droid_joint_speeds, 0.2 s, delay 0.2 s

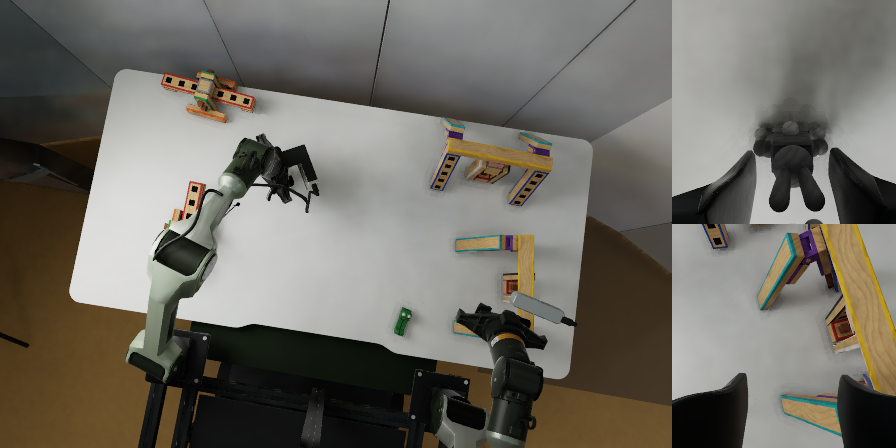R joints -8 52 -38 0 52 0, 216 -335 241, 44 -5 -89, -13 -99 -1, 49. L joints -19 132 -96 -7 52 44, 440 148 41, 7 -10 -99, -84 -54 0, 47. Camera 210 -23 1295, 11 2 -99, 18 -98 0

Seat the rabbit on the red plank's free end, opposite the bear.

[0.00, 0.00, 0.00, 0.00, 0.00, 0.00, 0.49, -0.01, -0.01, 0.02, 0.01, -0.02, 0.00, 1.00]
